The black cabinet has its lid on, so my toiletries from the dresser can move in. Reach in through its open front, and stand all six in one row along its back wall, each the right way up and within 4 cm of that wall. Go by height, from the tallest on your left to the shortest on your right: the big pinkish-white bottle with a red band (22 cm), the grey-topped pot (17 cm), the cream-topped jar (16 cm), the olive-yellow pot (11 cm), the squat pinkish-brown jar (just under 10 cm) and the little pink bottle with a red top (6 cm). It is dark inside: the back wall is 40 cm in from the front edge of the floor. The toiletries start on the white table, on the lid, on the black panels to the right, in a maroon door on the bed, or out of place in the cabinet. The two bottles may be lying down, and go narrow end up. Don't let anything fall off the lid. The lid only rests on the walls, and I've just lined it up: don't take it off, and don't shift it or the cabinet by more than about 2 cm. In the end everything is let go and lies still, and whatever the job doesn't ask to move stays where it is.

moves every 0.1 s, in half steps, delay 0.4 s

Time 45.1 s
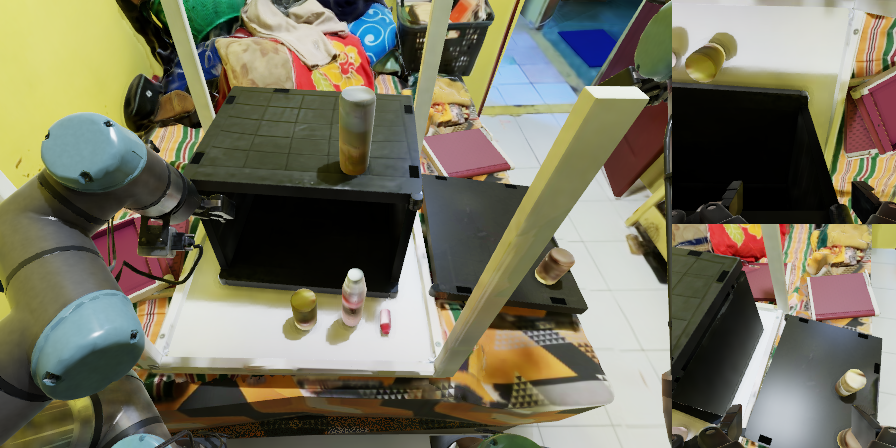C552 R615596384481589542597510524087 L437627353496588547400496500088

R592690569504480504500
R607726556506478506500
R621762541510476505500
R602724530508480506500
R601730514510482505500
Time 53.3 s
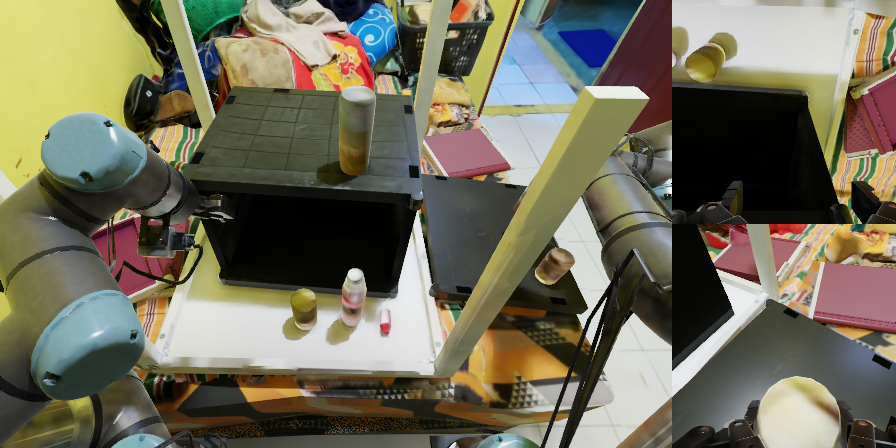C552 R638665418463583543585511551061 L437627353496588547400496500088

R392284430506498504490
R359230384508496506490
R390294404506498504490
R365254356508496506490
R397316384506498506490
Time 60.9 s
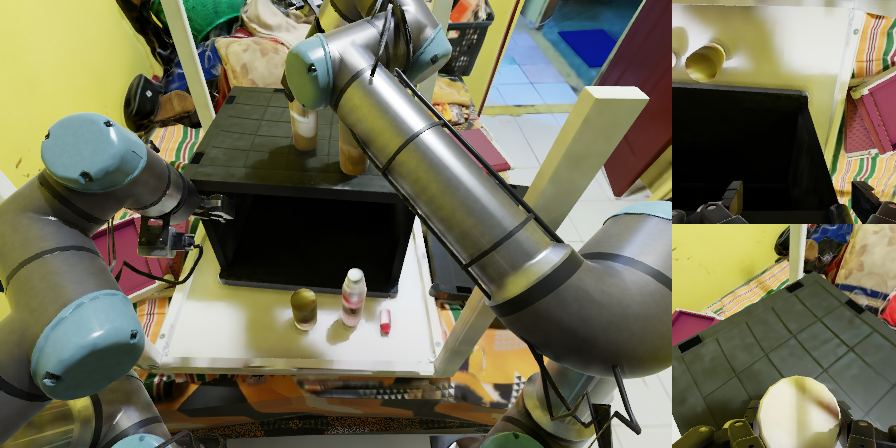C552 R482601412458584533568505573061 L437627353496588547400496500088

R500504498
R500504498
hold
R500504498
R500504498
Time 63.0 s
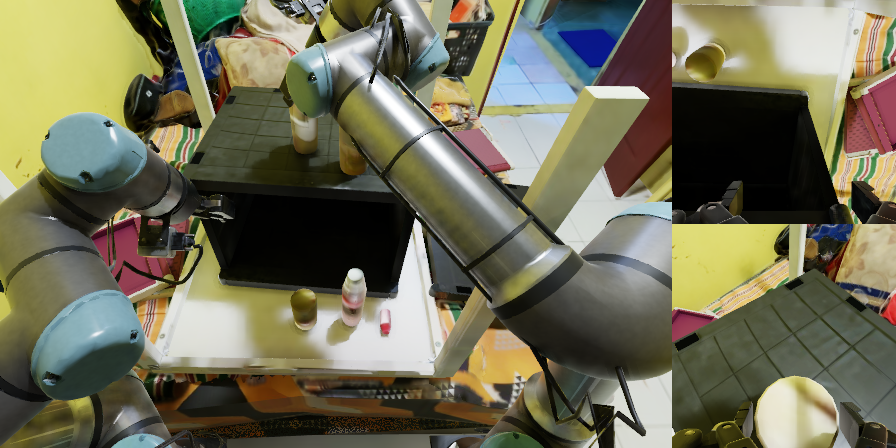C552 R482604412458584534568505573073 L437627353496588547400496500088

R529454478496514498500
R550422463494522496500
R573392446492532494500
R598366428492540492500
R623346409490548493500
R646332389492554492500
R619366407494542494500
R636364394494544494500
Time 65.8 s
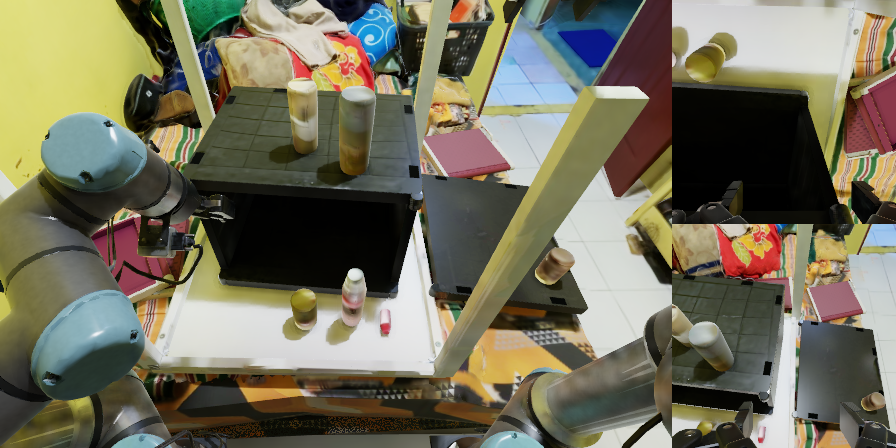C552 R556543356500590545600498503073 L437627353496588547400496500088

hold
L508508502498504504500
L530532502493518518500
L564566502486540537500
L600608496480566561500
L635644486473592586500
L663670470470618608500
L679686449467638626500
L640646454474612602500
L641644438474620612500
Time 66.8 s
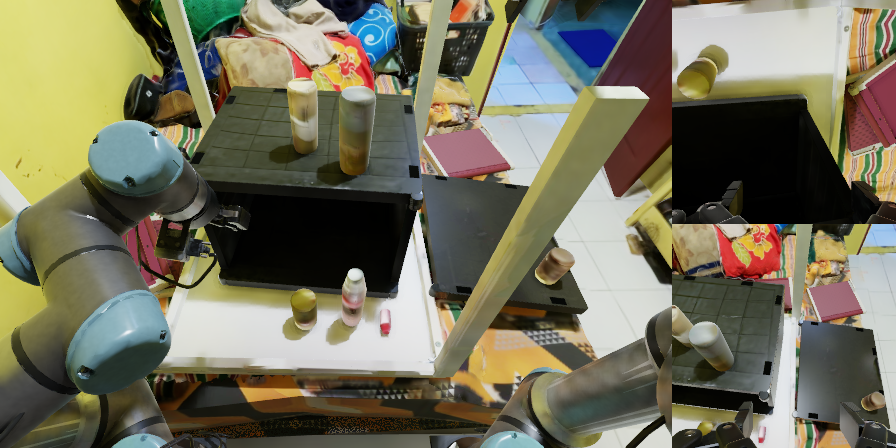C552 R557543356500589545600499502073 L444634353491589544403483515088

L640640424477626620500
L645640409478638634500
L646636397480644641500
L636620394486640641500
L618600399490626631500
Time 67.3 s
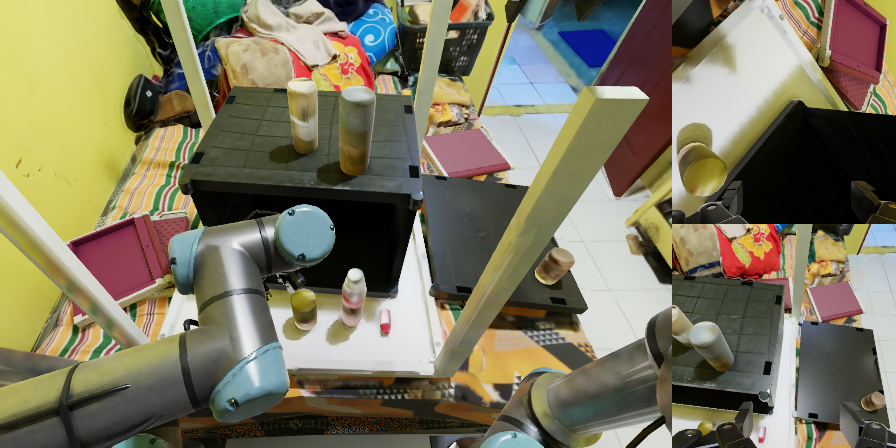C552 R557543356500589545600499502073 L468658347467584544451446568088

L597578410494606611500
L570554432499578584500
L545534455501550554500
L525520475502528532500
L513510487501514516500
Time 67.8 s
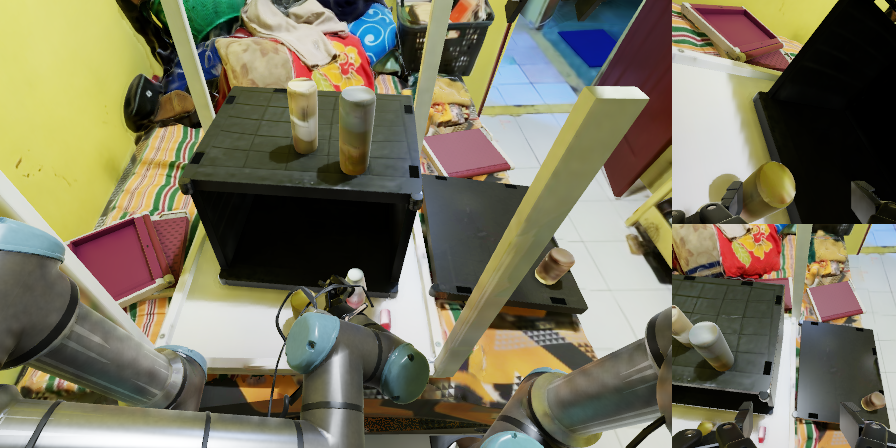C552 R557543356500589545600499502073 L488678332455560566546452575088

L506504494500506508500
L502502496
hold
hold
hold
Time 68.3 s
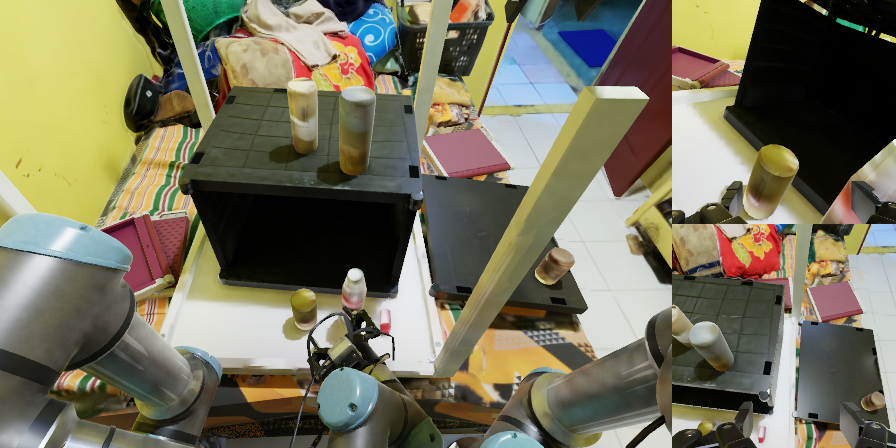C552 R557543356500589545600499502073 L495683326459547578575470558088

hold
L512510505500508506500
L545530515501522520500
L584558527504542540500
L614584535507556558500
L624596537508562568500
L608588532507554560500
L577564522507540544500
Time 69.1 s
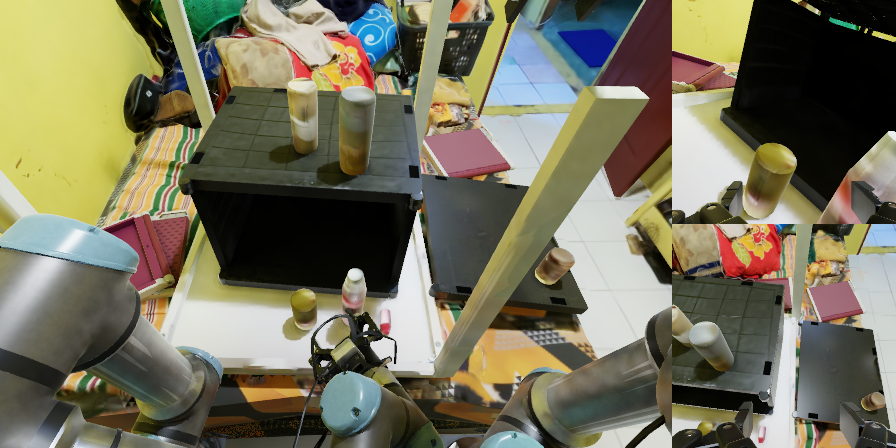C552 R557543356500589545600499502073 L497684326460546579579474555088

L547540513504524528500
L524522507503514514500
L512510503502506508500
L506506502
hold
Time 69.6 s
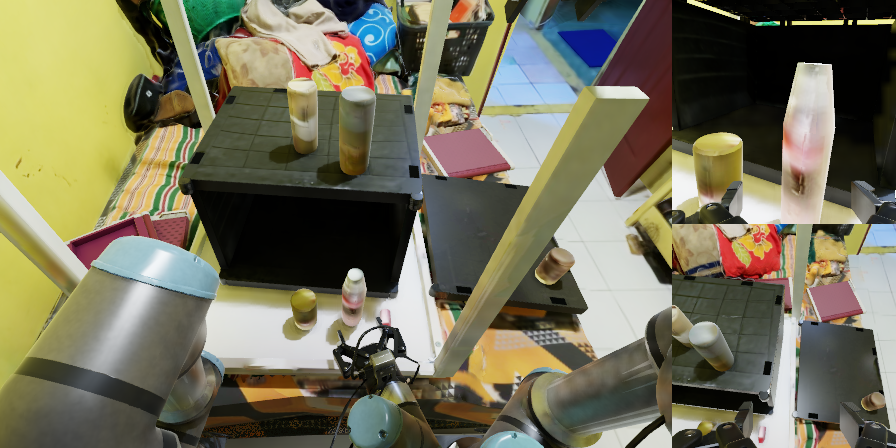C552 R557543356500589545600499502073 L513696331472533590595498531088

hold
hold
hold
hold
hold
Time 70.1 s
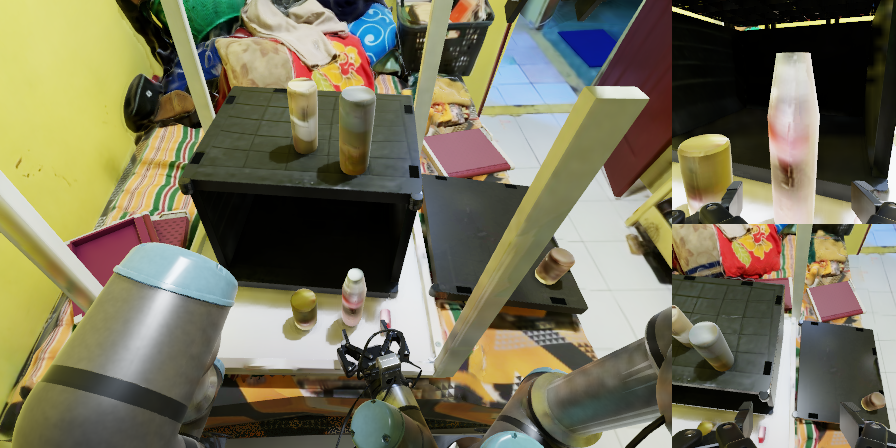C552 R557543356500589545600499502073 L515699331474530592596502527088

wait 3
L497504510
L493508522
L490512531
L486514537
L486516541
L486518543
L488514537
L488516537
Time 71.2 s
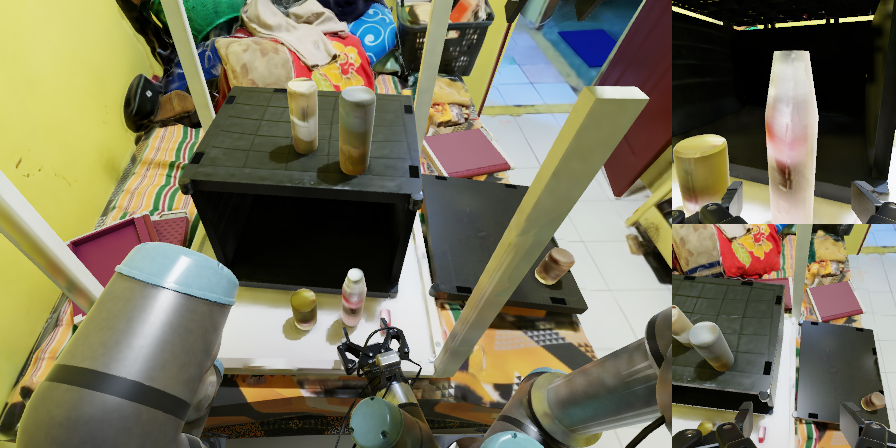C552 R557543356500589545600499502073 L515699333474530592596502527088

L488516537
L488516537
L486516539
L486516541
L488514537
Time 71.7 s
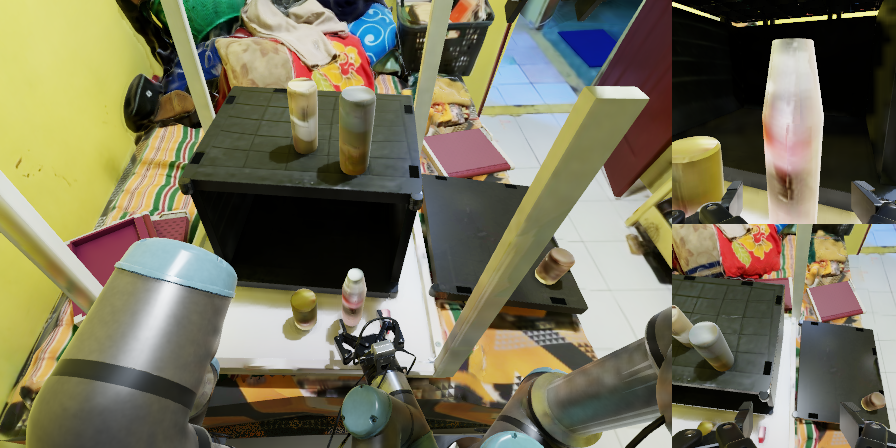C552 R557543356500589545600499502073 L514701339474530592596502527088

L488514535
L488514533
L490512527
L491512525
L491510523
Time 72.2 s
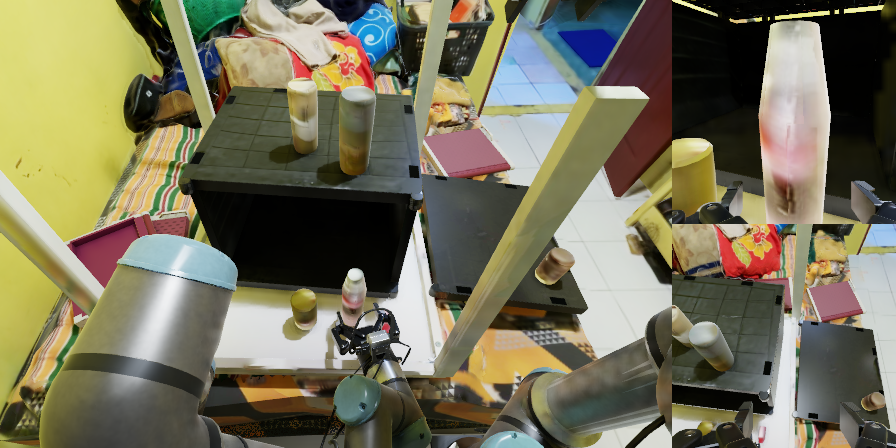C552 R557543356500589545600499502073 L512704345474530592596502527088

L493508516500500500460
L495506510500500500460
L496504506498500500460
L496502502
L498502502500500500460
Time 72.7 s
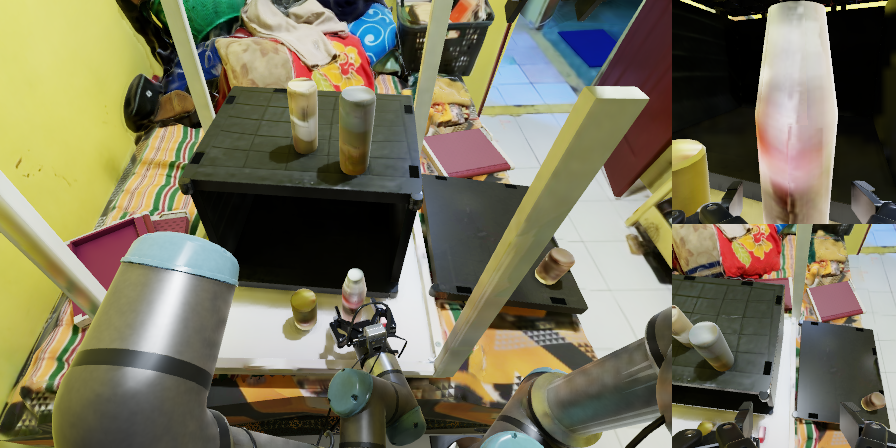C552 R557543356500589545600499502073 L511705349474530592596502527088

L498500500500500500460
L498500500500500500460
L498500500500500500460
L498500500500500500460
hold
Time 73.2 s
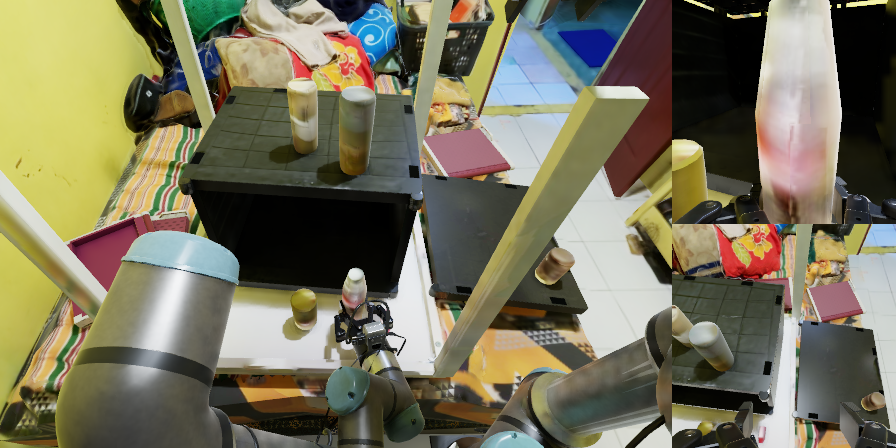C552 R557543356500589545600499502073 L511706350474531592596502526055

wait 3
L498488498
L500476494
L502460492
L503448490
L506456492
L504468494
L504480496
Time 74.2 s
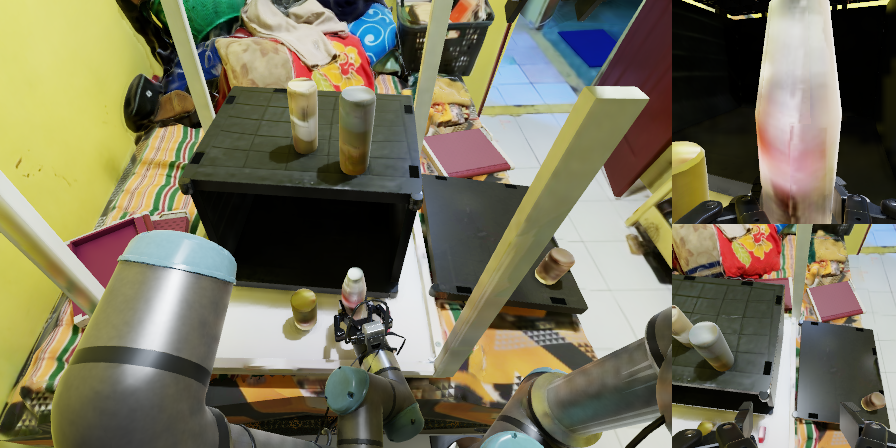C552 R557543356500589545600499502073 L510705350474530592596502527055

L502490498
L502494498
L502496498
hold
hold
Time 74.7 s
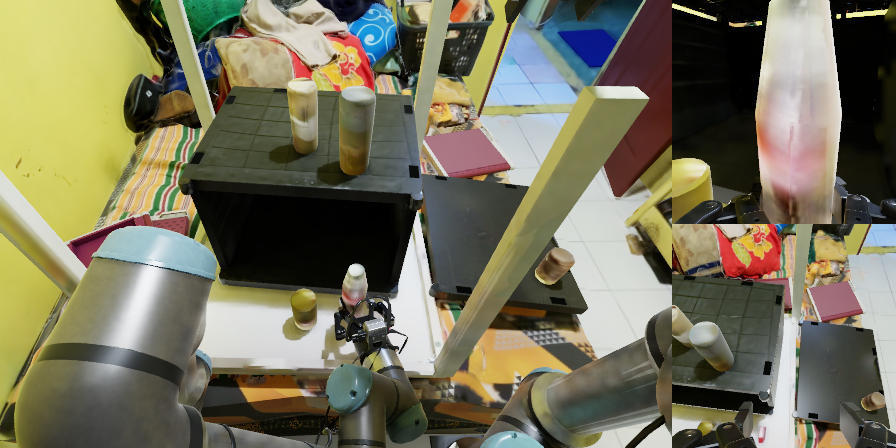C552 R557543356500589545600499502073 L510699349474530592596502527055

hold
L491496519496494500490
L458484565490482501490
L409470622482466499490
L362454668476454497490
L333446686474450496490
L362456646480460495490
L383462615484470495490
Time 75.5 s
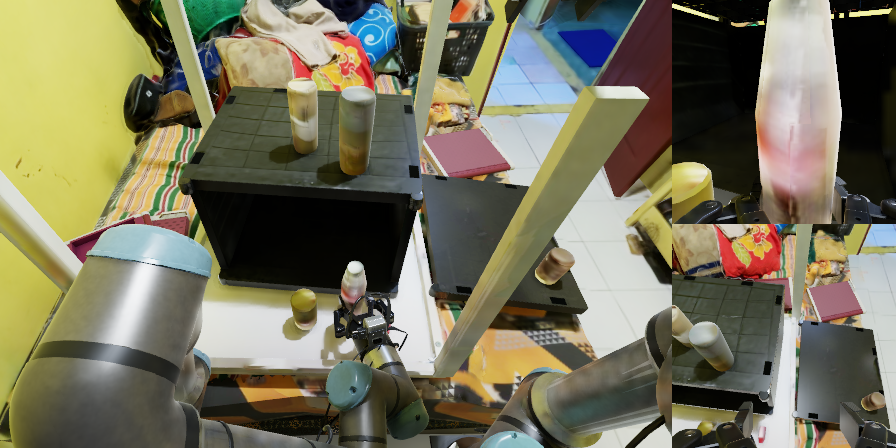C552 R557543356500589545600499502073 L509698351472532590596503529055

L424474571490480497490
L454484543494488498490
L475492523498494498490
L489496511
L494498506
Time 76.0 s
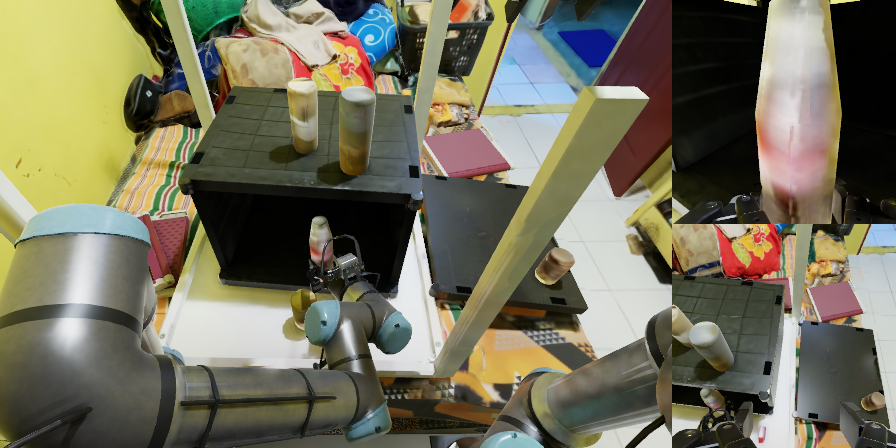C552 R557543356500589545600499502073 L489692374454542578587506548055

hold
hold
hold
hold
L501500518500498502490
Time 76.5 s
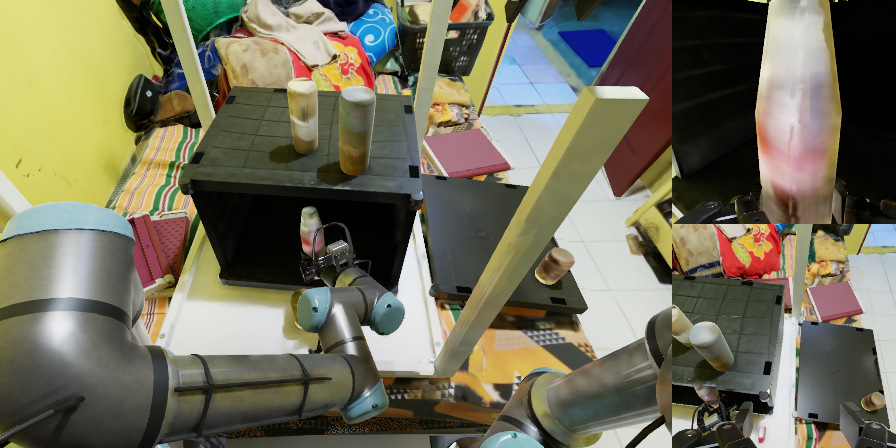C552 R557543356500589545600499502073 L485690378451544576585506552055

L508500572500494502490
L507502652504486502490
L488510745506478502490
L483510717506480502490
L436520778510472505490
L438518712508478506490
L379532763511470509490
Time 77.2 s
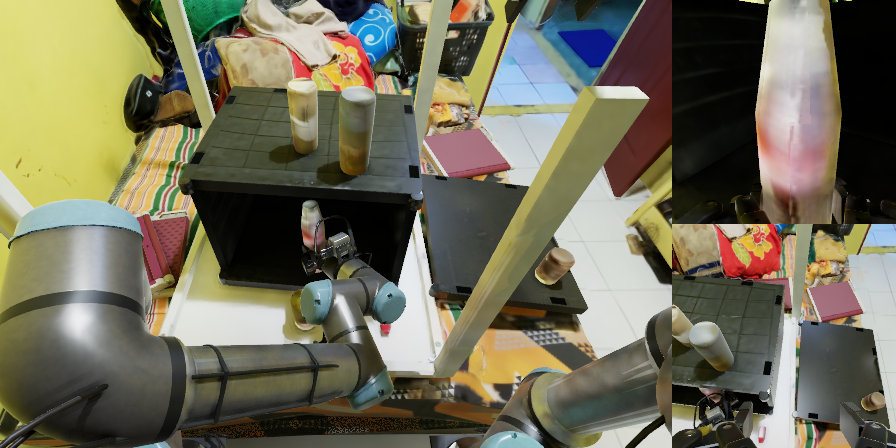C552 R557543356500589545600499502073 L485690385449543575584506554055

L398528700508478508490
L334542738511470511490
L362534678509476510490
L311546695511470511490
L350538641507478510490
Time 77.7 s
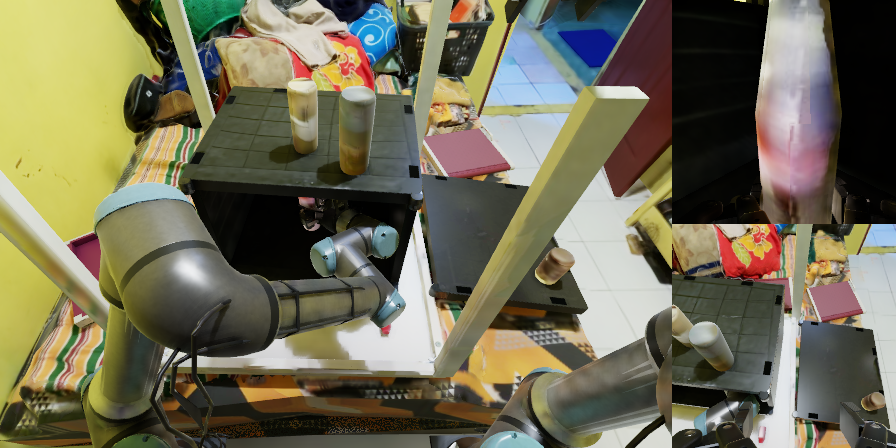C552 R557543356500589545600499502073 L478692422439539569577505564055

L326544638507476510490
L344540609507478510490
L382530579504484506490
L421520549502490504490
L457512527502494502490
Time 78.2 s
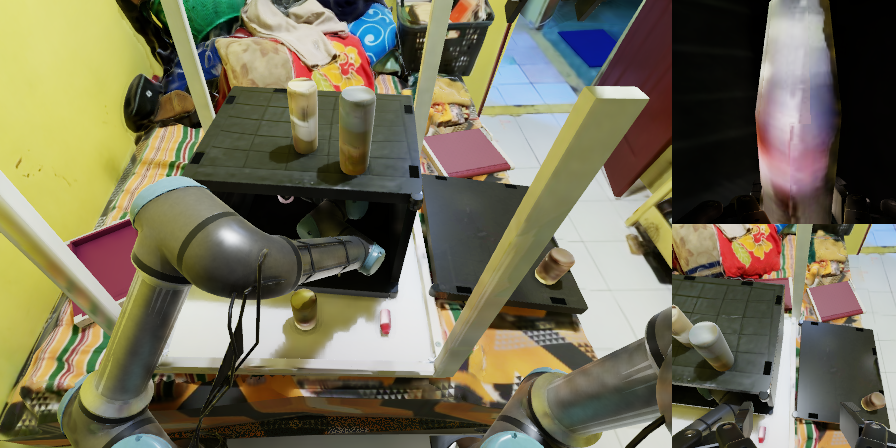C552 R557543356500589545600499502073 L455698451428532562567505574055

L481508513
L492506506
L496504504
hold
hold
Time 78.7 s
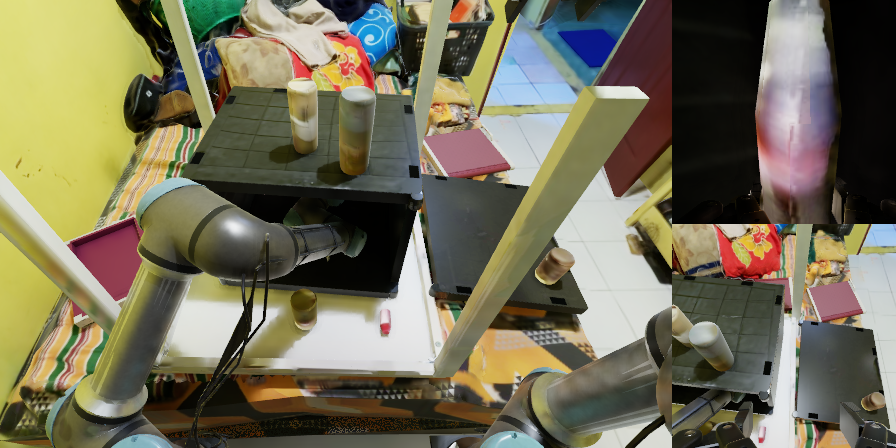C552 R557543356500589545600499502073 L438702463423529557561505579055

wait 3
L502504500
L502506500
L500506500
L500508500
L500508500
L500508500
L500508500
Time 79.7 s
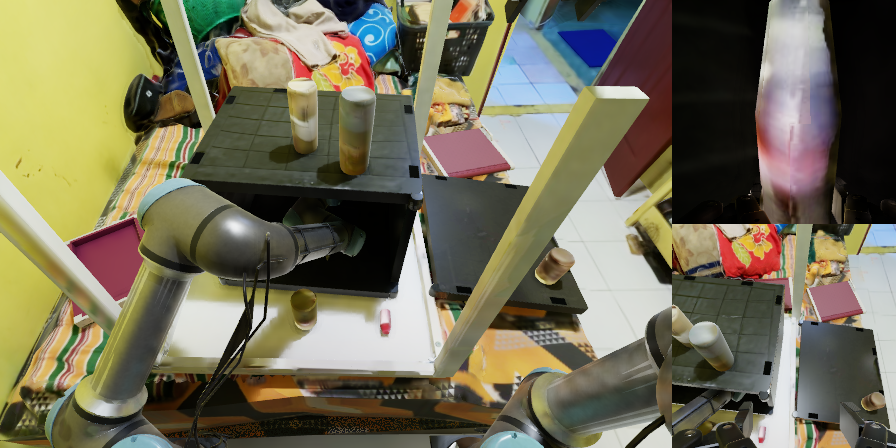C552 R557543356500589545600499502073 L437702463423528557560505580055

L500506500
L500506498
L500508498
L500508498
L500508498
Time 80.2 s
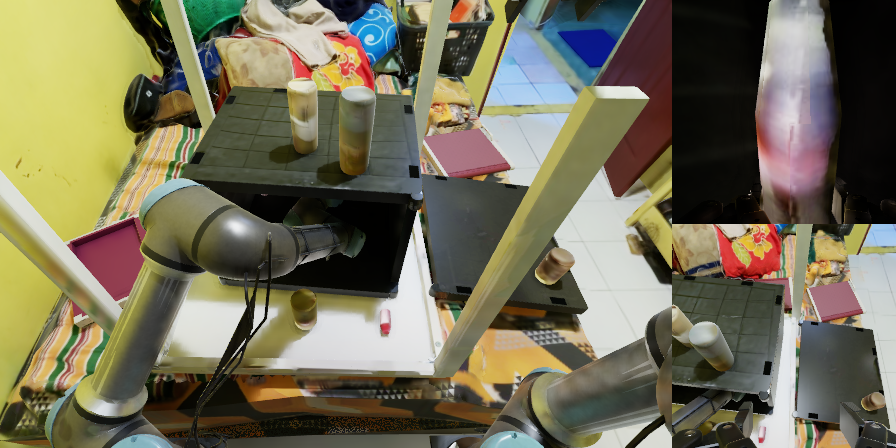C552 R557543356500589545600499502073 L438704463423528557560505580055

L500510498
L500510498
L500510498
L500508498
L500508498
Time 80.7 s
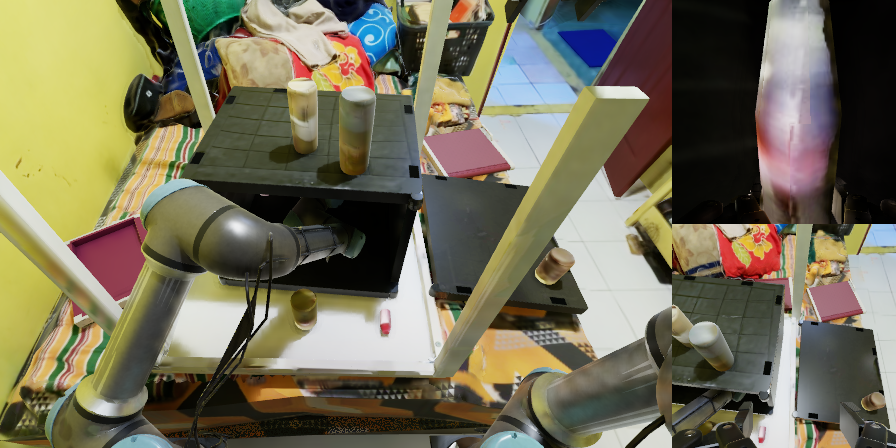C552 R557543356500589545600499502073 L438705463423528557560505580055

L500508498
L500508498
L500508498
L500500500
hold
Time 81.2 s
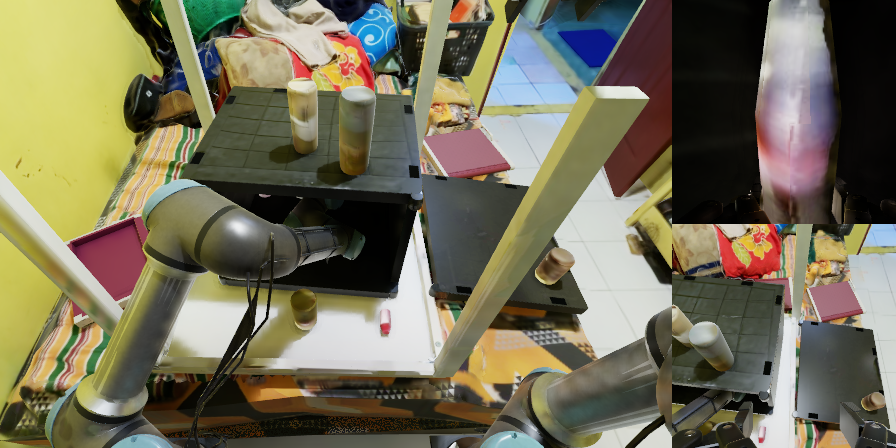C552 R557543356500589545600499502073 L437706463423528557560505580055

L500498500
hold
L500498500500500500514
L500498500500500500512
L500498500500500500512
L500498500500500500512
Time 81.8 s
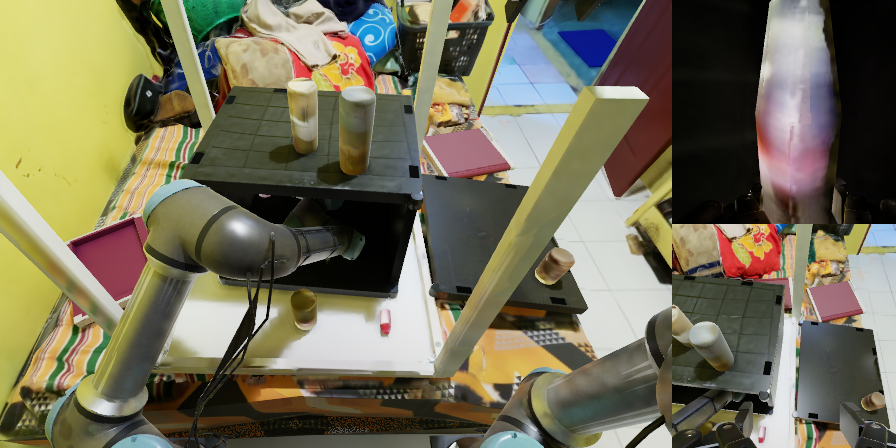C552 R557543356500589545600499502073 L437706463423528557560505580055

L500498500500500500510
hold
hold
hold
L504498496502500498500
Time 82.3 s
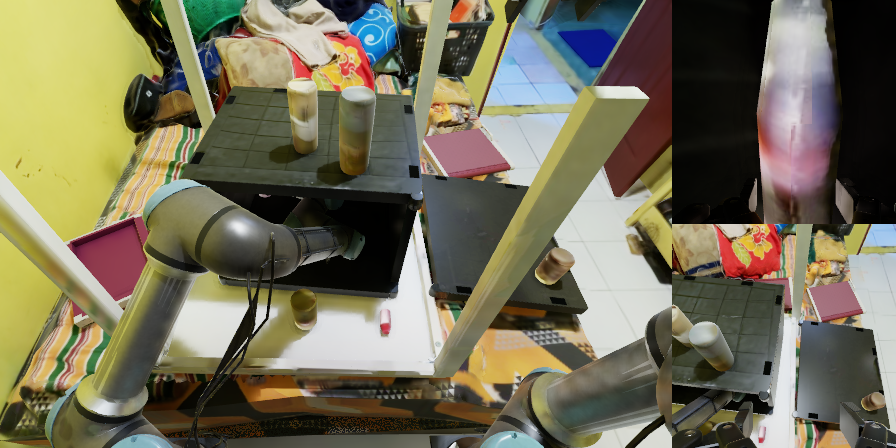C552 R557543356500589545600499502073 L437706463423528557560505580067

L517496487504500492500
L536494472509500483500
L561494452512500471500
L580492433518500461500
L595492410521498451500
L604494390523494445500
L607496372523490441500
L604498356522486437500
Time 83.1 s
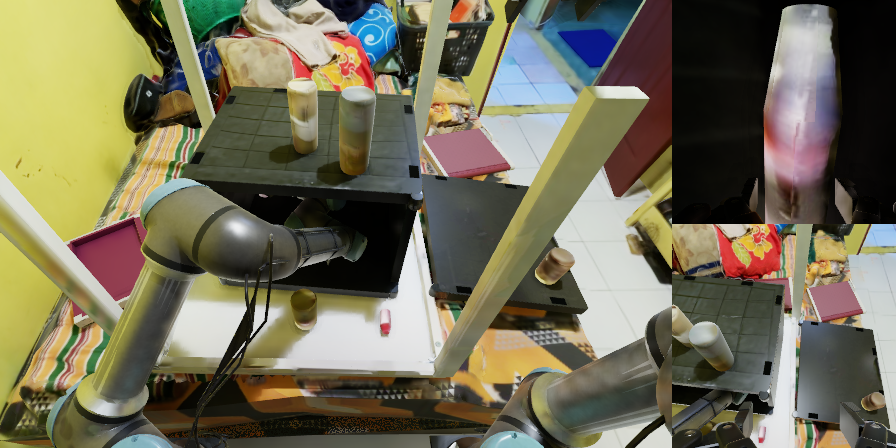C552 R557543356500589545600499502073 L441705460424531558560499580067

L595500346520484437500
L583502343519480441500
L569504348515480445500
L556506359511480453500
L541506379510482461500
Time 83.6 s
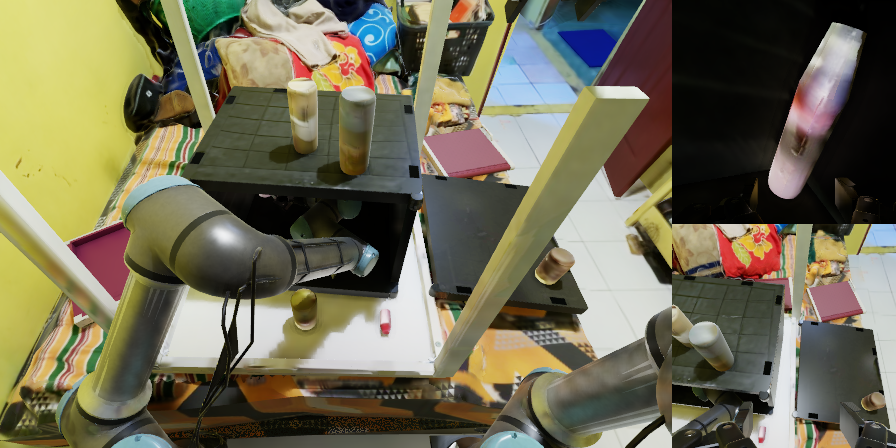C552 R557543356500589545600499502073 L456704444433544560553473580067

L529504410506486472500
L517504441503490482500
L510502465501494490500
L505502482500496494500
L503502490
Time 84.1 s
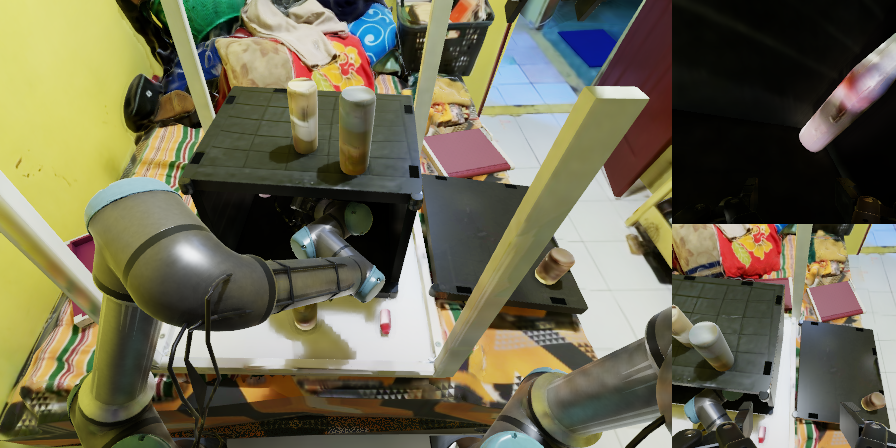C552 R557543356500589545600499502073 L466705423441557558535454581067

L502502494
L502500496
hold
hold
hold
